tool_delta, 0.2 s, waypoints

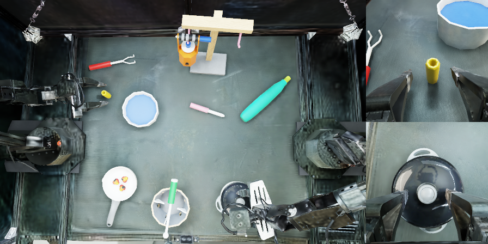R 163 757 -169, -40 91 -7, -17 0 99, 52. L -304 811 194, 88 46 16, 18 -1 -98, 55. Camera 843, -3 99 11, 100 3 0

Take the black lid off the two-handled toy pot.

R500500500501499500460 L500500499499501501460
